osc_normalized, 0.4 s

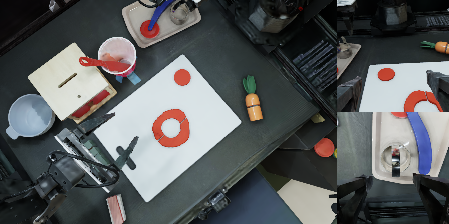R 170 -282 84, -2 -1 -100, 99 -10 -1, 57. L -27 65 201, 10 -98 -15, -99 -9 -5, 62. Camera -110 11 693, 10 -9 -99, -63 -78 0

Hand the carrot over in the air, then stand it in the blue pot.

[-0.269, -0.012, 0.058, 0.008, -0.003, 0.280, -0.85, 0.000, 0.000, 0.000, 0.000, 0.000, 0.000, -1.00]
